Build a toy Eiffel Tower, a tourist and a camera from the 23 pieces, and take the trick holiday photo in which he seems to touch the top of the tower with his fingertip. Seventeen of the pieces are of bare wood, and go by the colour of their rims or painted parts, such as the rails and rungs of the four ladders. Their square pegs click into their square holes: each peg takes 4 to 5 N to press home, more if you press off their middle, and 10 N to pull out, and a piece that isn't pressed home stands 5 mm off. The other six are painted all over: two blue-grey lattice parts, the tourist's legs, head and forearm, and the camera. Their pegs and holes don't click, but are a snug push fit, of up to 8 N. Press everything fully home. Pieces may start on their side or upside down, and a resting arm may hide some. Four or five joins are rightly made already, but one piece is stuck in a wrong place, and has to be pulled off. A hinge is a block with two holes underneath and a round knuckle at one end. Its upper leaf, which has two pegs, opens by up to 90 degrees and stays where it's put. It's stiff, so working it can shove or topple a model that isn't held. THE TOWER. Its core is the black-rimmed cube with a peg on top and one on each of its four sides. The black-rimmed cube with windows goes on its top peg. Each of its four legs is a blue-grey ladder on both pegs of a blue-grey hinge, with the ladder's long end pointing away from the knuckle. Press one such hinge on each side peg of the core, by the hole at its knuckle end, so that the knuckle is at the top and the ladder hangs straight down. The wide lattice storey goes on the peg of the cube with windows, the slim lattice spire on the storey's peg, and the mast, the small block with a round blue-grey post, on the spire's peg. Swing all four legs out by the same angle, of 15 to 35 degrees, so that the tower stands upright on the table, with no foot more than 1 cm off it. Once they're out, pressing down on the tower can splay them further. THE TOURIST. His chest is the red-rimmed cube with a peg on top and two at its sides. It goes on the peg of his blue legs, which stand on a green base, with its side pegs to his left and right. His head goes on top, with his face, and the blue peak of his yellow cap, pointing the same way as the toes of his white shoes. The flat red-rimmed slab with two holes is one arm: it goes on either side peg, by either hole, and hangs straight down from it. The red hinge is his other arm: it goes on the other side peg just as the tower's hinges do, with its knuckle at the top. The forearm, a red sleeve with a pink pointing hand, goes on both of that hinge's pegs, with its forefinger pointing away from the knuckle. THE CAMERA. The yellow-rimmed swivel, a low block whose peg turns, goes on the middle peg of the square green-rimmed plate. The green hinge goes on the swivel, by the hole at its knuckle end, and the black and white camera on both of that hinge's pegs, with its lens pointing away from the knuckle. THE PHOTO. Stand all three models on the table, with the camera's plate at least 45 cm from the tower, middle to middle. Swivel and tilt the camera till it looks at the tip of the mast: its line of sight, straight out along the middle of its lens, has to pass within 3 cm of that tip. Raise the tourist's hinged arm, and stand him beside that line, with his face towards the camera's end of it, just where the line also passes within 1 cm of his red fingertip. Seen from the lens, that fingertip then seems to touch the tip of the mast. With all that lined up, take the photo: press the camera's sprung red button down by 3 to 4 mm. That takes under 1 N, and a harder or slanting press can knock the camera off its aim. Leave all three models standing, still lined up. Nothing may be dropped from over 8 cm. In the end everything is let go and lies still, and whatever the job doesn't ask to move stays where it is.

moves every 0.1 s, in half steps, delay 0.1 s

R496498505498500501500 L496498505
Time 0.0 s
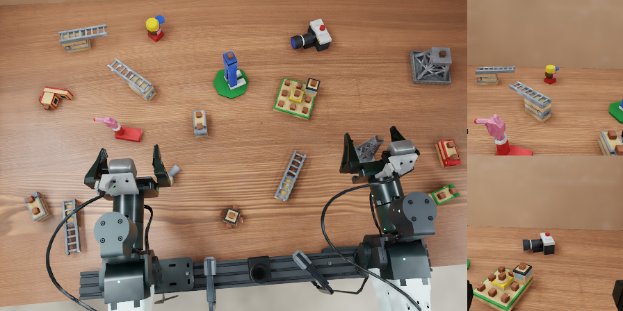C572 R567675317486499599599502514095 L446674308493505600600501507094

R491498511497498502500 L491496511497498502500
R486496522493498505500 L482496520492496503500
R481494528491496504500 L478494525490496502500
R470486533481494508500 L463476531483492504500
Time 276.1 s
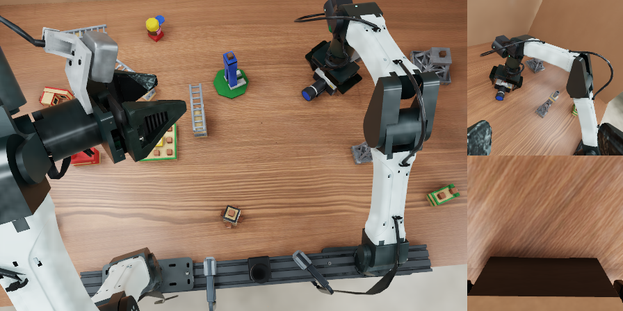C572 R560719369501600501563500422093 L479602301582529550558458430063

L498504501
R500500500500502500464 L497504502
R500498500500502500464 L498504501
R501498502500502500483 L499504503
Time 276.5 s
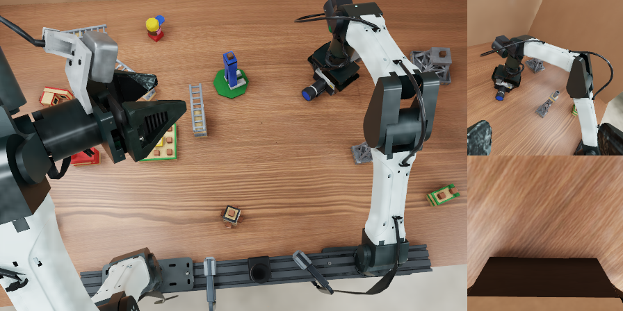C572 R560719369501600501563500422072 L479602301582529550558458430063

R500498500500502500486 L499504503
R500498500500502500486 L498504501
R500498500500502500486 L498504501
L498504501
L498504501
L499504503
L499504503
L498504501
L498504501
L498504501
L499504503
L499504503
L498504501
L498504501
L499504503
L499504503
R501474504503500501490 L498504501
R500448507504500499490 L497504502
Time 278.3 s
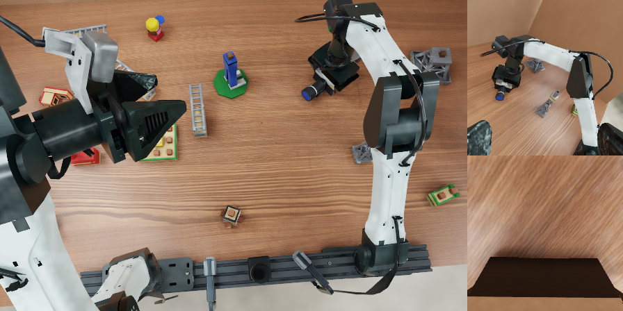C572 R560718369501600500562499422072 L479602301582529550558458430063

R517422510507502500490 L498504501
R534406518513504501490 L499504503
R561426504511506502490 L499504503
R580444496511506502490 L498504501
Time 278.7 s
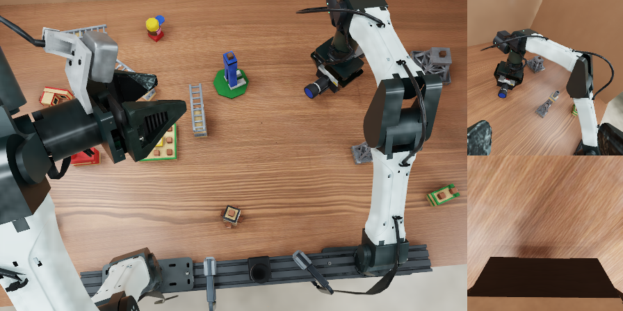C572 R564711368502600497561497420072 L479602301582529550558458430063

R581452487508504502490 L498504501
R580448481508502502490 L498504501
R579446477511500502490 L499504503
R575444475512498504490 L499504503
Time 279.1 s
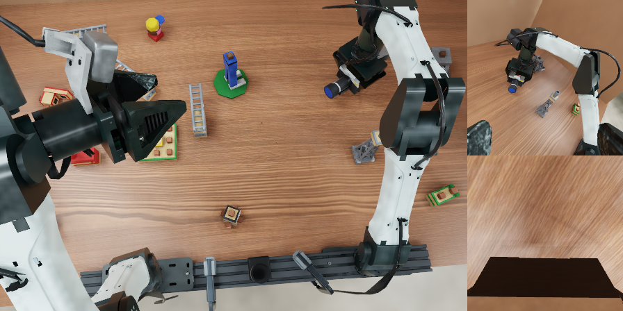C572 R575710364502600496557496418072 L479602301582529550558458430063

R577442471514498503490 L498504501
R579444467514500503490 L497504502
R577448464511500502490 L498504501
R575450460511498502490 L499504503
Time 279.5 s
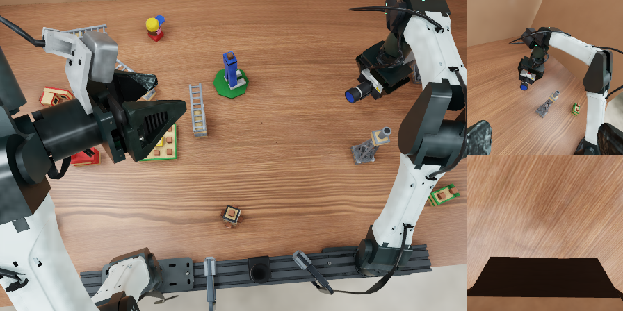C572 R588706358501600497554497416072 L479602301582529550558458430063

R572452457513498501490 L499504503
R570454454513498501490 L498504501
R567454449513500501490 L498504501
R564456446512500499490 L499504503
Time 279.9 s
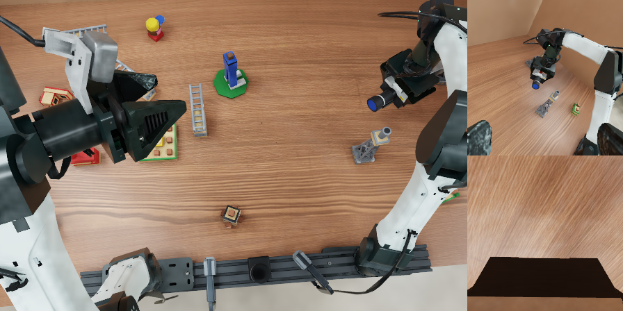C572 R600703350501600498551498414072 L479602301582529550558458430063

R562458445512498499490 L499504503
R559460442512498499490 L498504501
R559464437512498499490 L498504501
R555464435512500499490 L499504503
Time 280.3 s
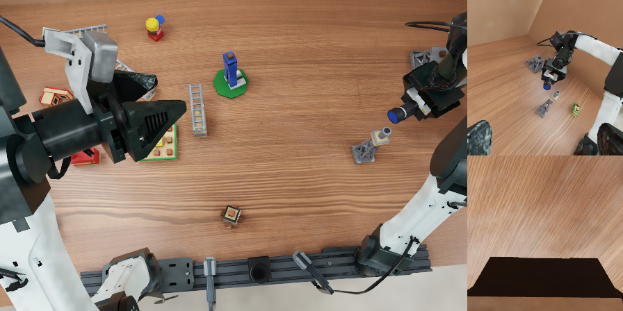C572 R611700339501600498548498412072 L479602301582529550558458430063

R551466433510500498490 L499504503
R547468431512500496490 L498504501
R543470429512498496490 L497504502
R540474424510498498490 L497504502
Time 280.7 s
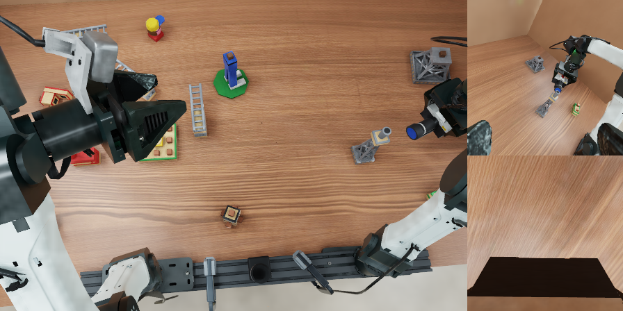C572 R618699328502600499545499410072 L479602301582529550558458430063

R536476422510498498490 L499504503
R531480422509498496490 L499504503
R526482421511500495490 L499504503
R520484420511500495490 L498504501
